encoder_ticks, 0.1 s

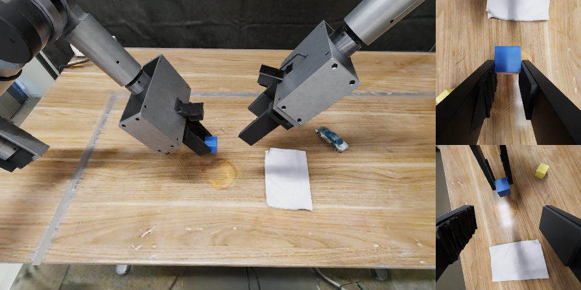R joints 81 61 -41 -83 148 52 -16, 590 -67 163, 1 52 -86, 95 -28 -15, 72. L joints -28 68 -38 -95 -82 91 -1, 591 28 96, -1 -52 -85, -100 3 0, 24. Base. Head 0 54. Camera 338 -3 437, 59 0 -81, 1 -100 1
2971,2747,1579,1100,3728,2643,1869,72,1732,2821,1612,972,1114,3087,2034,24,0,0,2048,2048,2668

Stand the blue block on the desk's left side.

2988,2736,1579,1100,3734,2663,1867,72,1732,2821,1612,972,1114,3087,2034,21,0,0,2048,2048,2666
